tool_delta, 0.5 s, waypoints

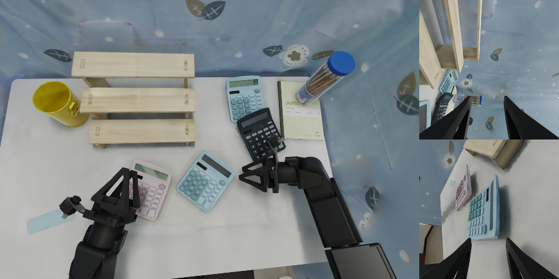R 148 598 73, -89 46 3, 39 71 59, 43. L -131 460 50, 27 -4 96, -11 -99 -1, 41. Camera 663, 8 96 27, 100 -8 0

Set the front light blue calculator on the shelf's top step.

R496509553498501503499 L500500500500500500501
